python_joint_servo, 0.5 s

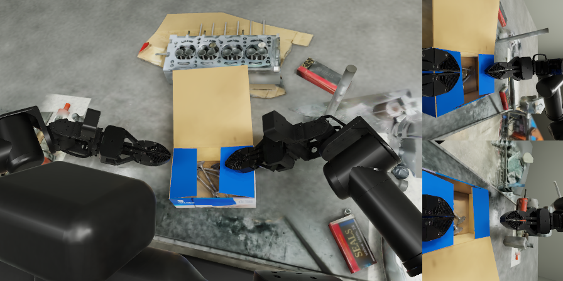R joints -25 -56 40 -111 -28 12 65, 335 -69 109, -19 84 -50, 98 22 -1, 0. L joints -6 79 -31 -130 44 7 -35, 314 91 142, 12 -88 -45, -99 -12 -3, 0. Camera 38 -198 855, 42 23 -88, 22 -96 -14
right.servo_j([-0.432, -0.979, 0.697, -1.943, -0.496, 0.204, 1.135])
right.gripper.move(0.000)
left.servo_j([-0.106, 1.371, -0.550, -2.262, 0.766, 0.115, -0.608])
left.gripper.move(0.000)

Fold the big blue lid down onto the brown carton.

right.servo_j([-0.461, -1.089, 0.598, -1.979, -0.581, 0.243, 1.216])
right.gripper.move(0.035)
left.servo_j([0.105, 1.275, -0.493, -2.026, 0.812, -0.110, -0.311])
